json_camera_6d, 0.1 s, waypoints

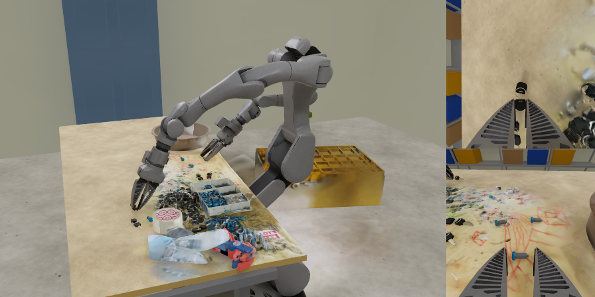R -89 38 2189, -69 72 -8, -42 -31 86, 54. L -334 217 1672, -42 90 11, 79 31 52, 20. Camera 808, 0 -94 -34
{"right": {"position": [-0.089, 0.038, 2.189], "rotation": [-0.590, -0.627, -0.510, -0.415, -0.306, 0.857], "gripper": 0.054}, "left": {"position": [-0.334, 0.217, 1.672], "rotation": [-0.438, -0.308, 0.844, 0.794, 0.308, 0.524], "gripper": 0.020}}

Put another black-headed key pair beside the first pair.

{"right": {"position": [-0.088, 0.039, 2.189], "rotation": [-0.590, -0.629, -0.507, -0.408, -0.309, 0.859], "gripper": 0.056}, "left": {"position": [-0.333, 0.219, 1.673], "rotation": [-0.436, -0.318, 0.841, 0.792, 0.309, 0.527], "gripper": 0.016}}
